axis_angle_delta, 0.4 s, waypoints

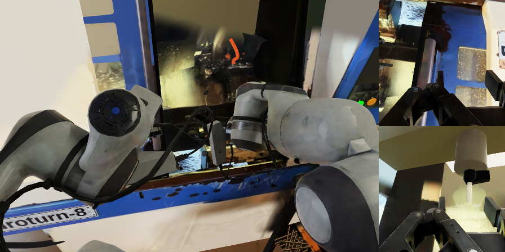R 539 193 287, 32 87 -37, 34 26 90, 53. L 306 287 439, 54 22 -81, -48 87 -8, 56. Camera -122 53 966, 69 15 -71, 21 -98 0

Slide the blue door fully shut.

right position: -5.0 -6.8 1.3; rotation: -0.96 -0.18 0.23 6.1; gripper: 5.3
left position: 0.1 0.0 0.0; rotation: -0.28 -0.96 0.00 0.2; gripper: 5.5
